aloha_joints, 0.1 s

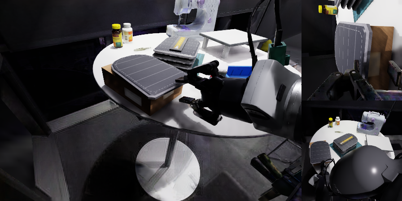R joints 5 17 33 -147 -140 123 69, 496 272 66, 92 10 -37, -37 -9 -93, 50. Camera 289 508 273, 64 -44 -63, -54 -84 4
[0.087, 0.291, 0.585, -2.571, -2.446, 2.145, 1.206, 0.57]

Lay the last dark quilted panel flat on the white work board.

[0.092, 0.306, 0.589, -2.549, -2.487, 2.109, 1.257, 0.57]
